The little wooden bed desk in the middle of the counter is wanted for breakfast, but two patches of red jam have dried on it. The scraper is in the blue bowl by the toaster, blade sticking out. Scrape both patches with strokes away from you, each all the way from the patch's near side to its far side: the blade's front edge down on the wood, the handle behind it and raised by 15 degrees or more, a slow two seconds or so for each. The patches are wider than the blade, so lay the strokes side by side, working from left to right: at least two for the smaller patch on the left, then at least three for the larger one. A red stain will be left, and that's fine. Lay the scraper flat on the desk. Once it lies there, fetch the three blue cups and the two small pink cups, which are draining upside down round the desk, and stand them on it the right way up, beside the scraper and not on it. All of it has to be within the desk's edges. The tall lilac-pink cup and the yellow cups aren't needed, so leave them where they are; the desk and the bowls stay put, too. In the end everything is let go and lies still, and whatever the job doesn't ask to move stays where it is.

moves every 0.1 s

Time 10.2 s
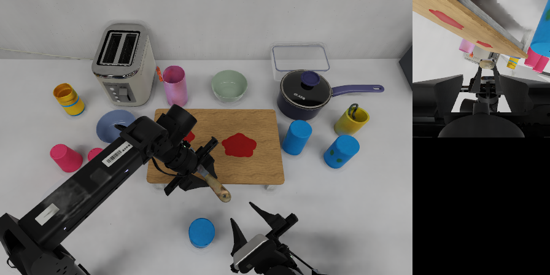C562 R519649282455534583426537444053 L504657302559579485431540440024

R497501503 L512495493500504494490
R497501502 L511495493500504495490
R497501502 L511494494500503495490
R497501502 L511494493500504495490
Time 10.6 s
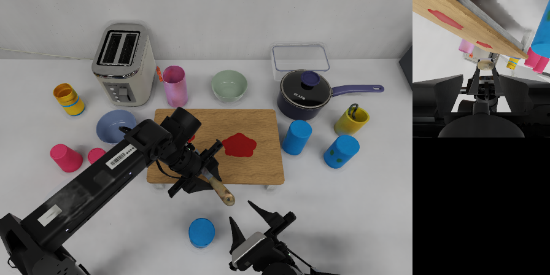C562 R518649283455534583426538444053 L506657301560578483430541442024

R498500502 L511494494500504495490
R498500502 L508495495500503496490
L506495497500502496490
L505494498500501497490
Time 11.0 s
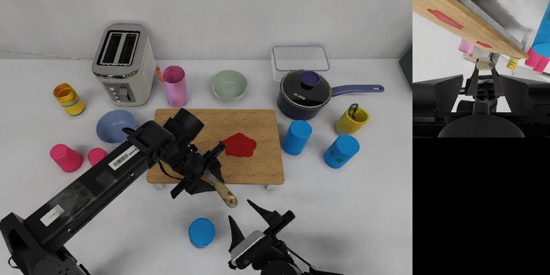C562 R518649284455534583426538444053 L508657300561577482429542443024

L504494498500501497490
L504494498500501497490
L504494498500501497490
L504495498
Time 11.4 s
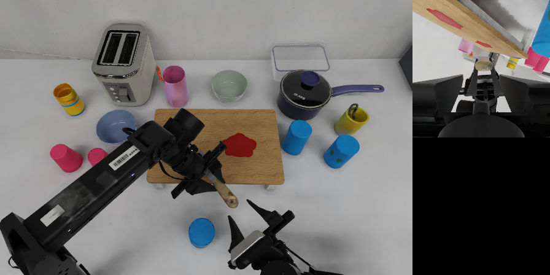C562 R518649284455534582426537444053 L508657299562576481430543444024

L502496499
L501497500
L500498500
hold
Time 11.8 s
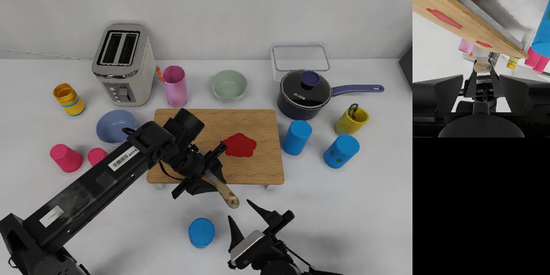C562 R518649284455534582426537444053 L509656299563576481430544444024

hold
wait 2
R495504507
R490508514
R488508516
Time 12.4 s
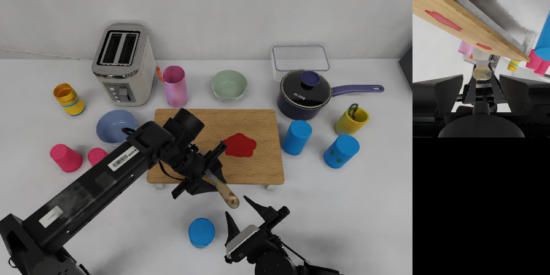C562 R516652287456535583426538445053 L509656299563576481430544444024

R488505515
R490503513
R492503511
R495501506500499501460
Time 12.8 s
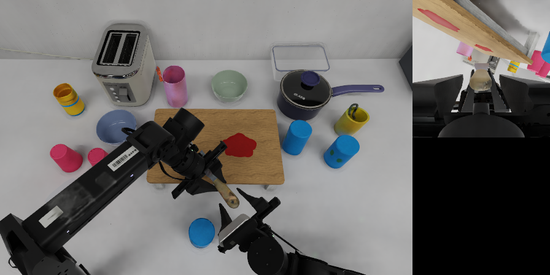C562 R513654292456535582426538444046 L509656299563576481430544444024

R498500502500499501460
R499499500500500500461
R499499500500500500473
R500499500500500500473
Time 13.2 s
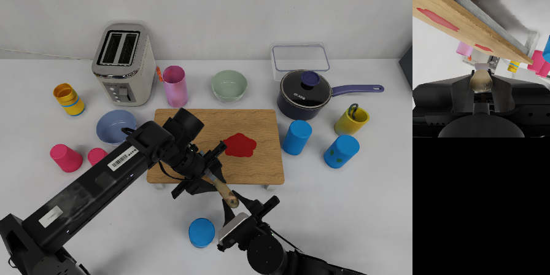C562 R512654293455535582426538444028 L509656299563576481430544444024

R500499500500500500473
L501500500500500500533
L501500500500500500533
L500500500500500500527
L500501500500500501508
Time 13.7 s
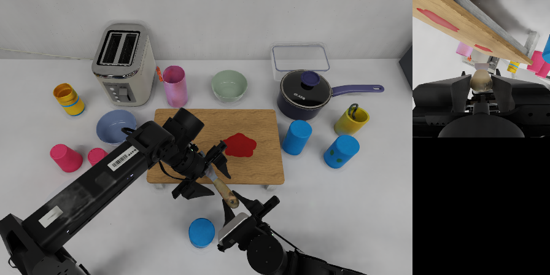C562 R512654292455535582426538444028 L509656299563575481430545444055

hold
hold
L499502500
L490491503
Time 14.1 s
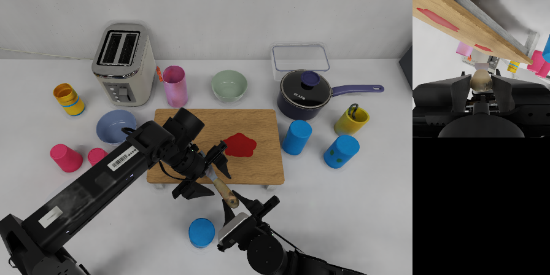C562 R512654292455535582426538444028 L509655299563575481430544444055

L482479506
L471479508504501501500
L464485507507502502500
L464490506508503503500
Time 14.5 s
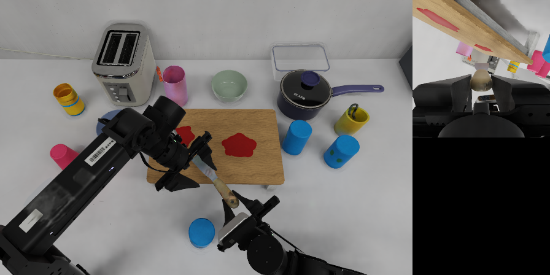C562 R512654292455535582426538444028 L498648302562577485429546446055

R496498501498502501490 L463494507511504504500
R492497502496505502490 L462498508513504504500
R491498502495506502490 L461499508514504505500
R491500502495507502490 L461501508515504505500
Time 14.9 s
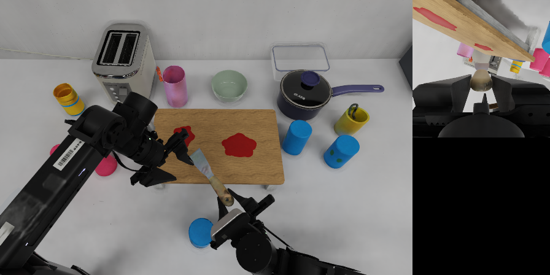C562 R509652293459538583423534446028 L484646305557582496425550456055

R491499502494508502490 L460503508516505506500
R491499501495508502490 L465503508515505505500
R492500501495508502490 L465503509515505505500
R491501502495508502490 L463503509516505506500
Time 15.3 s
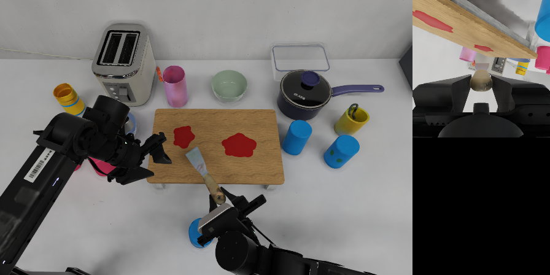C562 R505651294465542584417528451028 L471647308552585508421552468055

R492500502495507502490 L467502509514504506500
R492500501495508502490 L467502509515505506500
R491500501495508502490 L464502509516505506500
R493502501496508501490 L468502508515504505500
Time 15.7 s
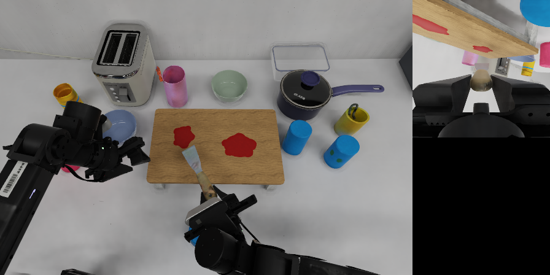C562 R500650295470545584413523456028 L459648310547586519416550478055

R493502501496508501490 L468501509515505506500
R491501502495509501490 L465502510516505506500
R492501501496508501490 L469501508515504506500
R493502501496508501490 L470500508515505506500
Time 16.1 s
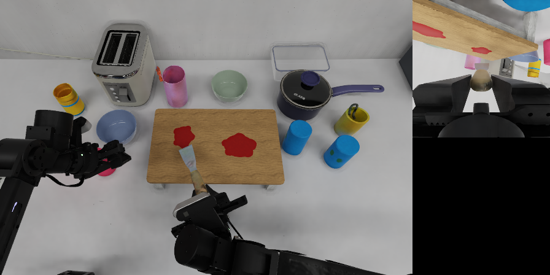C562 R495650296477550584408517464028 L445649313541585534412546491055

R492502501496509501490 L466500509516505507500
R494502501497508501490 L471500508514505506500
R494502501497508500490 L471500508515505506500
R492501502496509501490 L468499509517506507500
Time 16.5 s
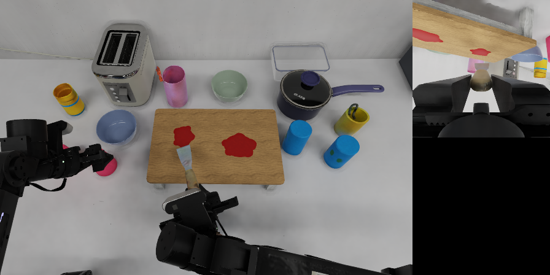C562 R491649296482553583405512472028 L432650316535581547408539501055

R493502501497508500490 L473499508515505506500
R494503501497508500490 L473498508516505506500
R492502501496509500490 L469498508517505507500
R495502501497508500490 L474497507514505507500
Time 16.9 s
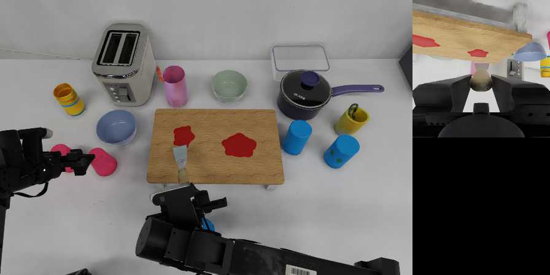C562 R486649297488557581402507481028 L420651318530575559405530510055

R495504501497508500490 L474496508515506507500
R492504501496508500490 L469497508517506507500
R494504500497507500490 L475497507515504507500
R495506499496507499490 L477496506515505507500
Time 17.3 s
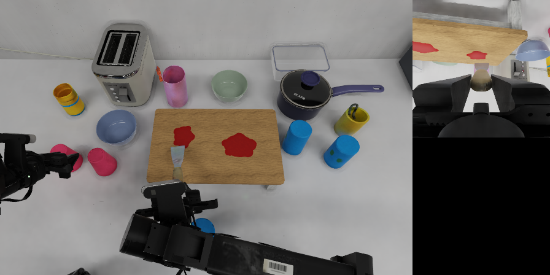C562 R482649298493560580401503489028 L410651320526567569404520517055

R495506500496507499490 L476495506515505507500
R495507499496507499490 L475497506514504507500
R499507499498504498490 L486496504510504505500
R500506499498503498490 L489496503509504504500
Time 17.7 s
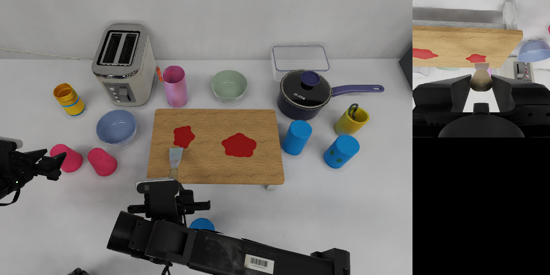C562 R479649298497563578400500496028 L402651321523560576403511521055

R500506499498503498490 L489497503508503503500
R500506499498503497490 L489498503508503503500
R501507500498503497490 L491497502507503503500
R501506500499502497490 L493496502507503503500
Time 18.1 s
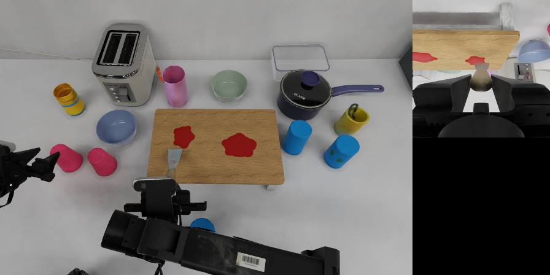C562 R478650298498564576400499499028 L397651322523556580403506523055

R502506500499502497490 L494497502506502502500
R502505500499502497490 L494497502505502502500
R502505500499502497490 L494497501505502502500
R503506500499502497490 L495498501505502502500
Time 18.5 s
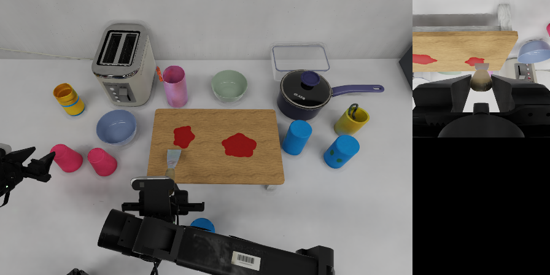C562 R477650298499565576400498501028 L394651322522552582403502524055

R504505500499501496490 L498498501504502501500
R504505500500501496490 L500498501503502500500
R504504500500501496490 L501497500
R504504500500501496490 L502497500
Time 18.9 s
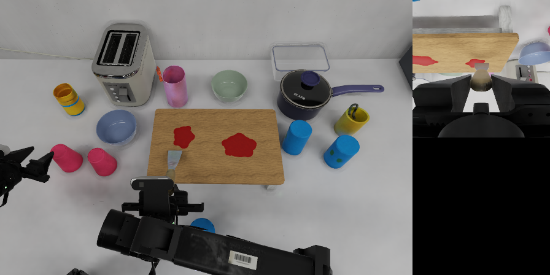C562 R477651298500566575400499502028 L393651322522551583403501525055

R504502501 L502498500
R502501501 L502498500
L501498500
hold
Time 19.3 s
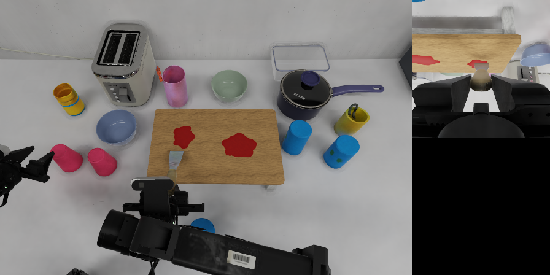C562 R477652298502566575400501502028 L393650322523550584403501526055

hold
hold
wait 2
R499508495500499501490
R498517490
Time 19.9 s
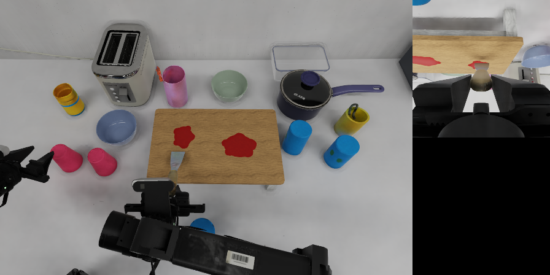C562 R478653298503566575400502502028 L393650322523550584403501526055

R497518492
R496513497
R497508503498499503490
R498505507497499502490
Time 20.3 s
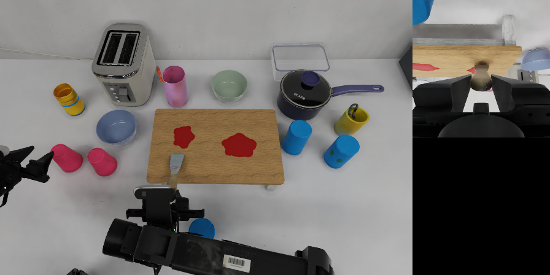C562 R477658297502564577400501502028 L393650322523550584403501526055

R499503510497498501490
R499502510498498500490
R498502509
R498502509
